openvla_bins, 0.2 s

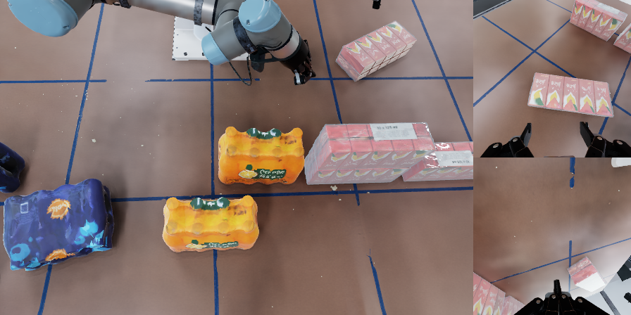R 210 -236 858, 56 20 80, 10 -98 18, 0. L 475 -496 975, 15 68 72, -76 55 -36, 88. Camera 791, 5 -42 -90

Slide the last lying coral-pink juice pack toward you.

129 127 127 128 129 128 0 128 130 131 124 93 90 254
